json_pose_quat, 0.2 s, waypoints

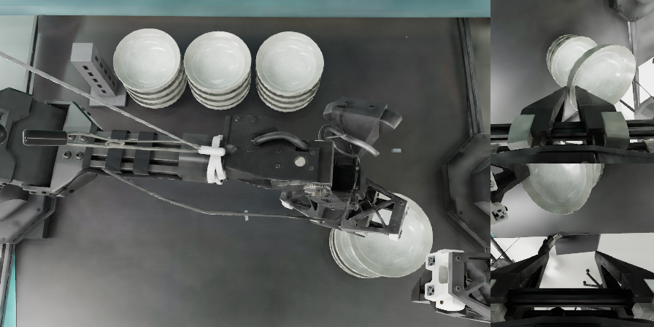R -182 -229 258, -11 36 -93, -25 -91 -32, 63. L -74 -146 185, -10 -37 -92, -33 -86 38, 9. Camera -162 -4 799, 26 1 -96, 1 -100 -1
{"right": {"position": [-0.182, -0.229, 0.258], "rotation": [0.175, -0.975, 0.117, 0.077], "gripper": 0.063}, "left": {"position": [-0.074, -0.146, 0.185], "rotation": [0.195, 0.965, -0.174, -0.017], "gripper": 0.009}}

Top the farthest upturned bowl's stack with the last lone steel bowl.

{"right": {"rotation": [0.174, -0.975, 0.117, 0.076], "gripper": 0.065}, "left": {"position": [-0.073, -0.144, 0.154], "rotation": [0.192, 0.966, -0.174, -0.022], "gripper": 0.000}}
